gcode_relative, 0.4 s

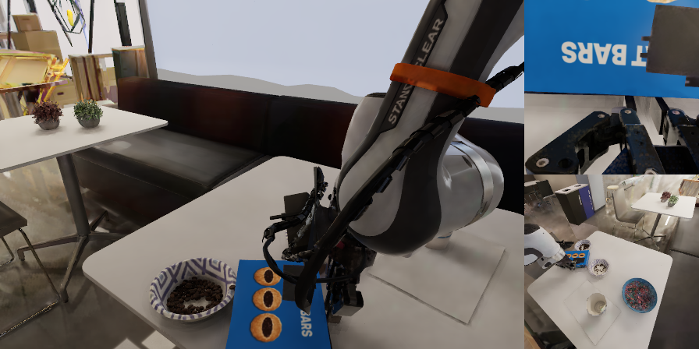R 467 118 26, 11 7 -99, 56 -83 0, 20. Camera 324 506 445, 53 -74 -41, -81 -58 -1

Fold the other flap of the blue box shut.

G91 G1 X-27.5 Y-17.0 Z25.2 A0.0 B0.1 C-0.5 S20.3
